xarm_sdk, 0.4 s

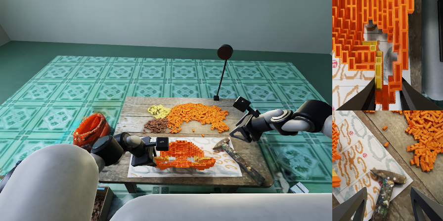R 450 -202 139, 37 45 -81, 76 -65 -1, 55. L 367 112 56, -1 -46 -89, -100 3 0, 27. Base. Camera 66 58 641, 70 1 -71, 0 -100 -1
right.set_servo_cartesian([449.9, -201.7, 139.4, -179.5, -35.8, 49.3])
right.set_gripper_position(515)
left.set_servo_cartesian([367.4, 111.7, 56.3, 179.9, -27.6, -91.4])
left.set_gripper_position(256)
base.move(0.0, 0.0, 0.0)

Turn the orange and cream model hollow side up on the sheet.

right.set_servo_cartesian([453.3, -204.1, 140.9, -179.9, -36.1, 49.1])
right.set_gripper_position(519)
left.set_servo_cartesian([366.8, 113.0, 43.6, 178.7, -27.6, -90.4])
left.set_gripper_position(67)
base.move(-0.1, -0.1, 0.0)
